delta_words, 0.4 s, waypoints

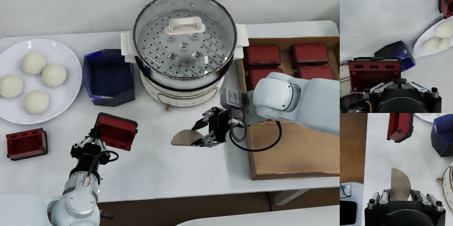R 65 955 335, -55 83 -2, 6 7 100, 45. L -191 913 349, -1 48 88, -94 -30 16, 3. Camera 1094, 0 92 39, 100 0 0

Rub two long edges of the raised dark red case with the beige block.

R right 27 down 91 near 3 tipaway 4 ccw 27 tipright 2 close 45 L tipaway 0 close 3
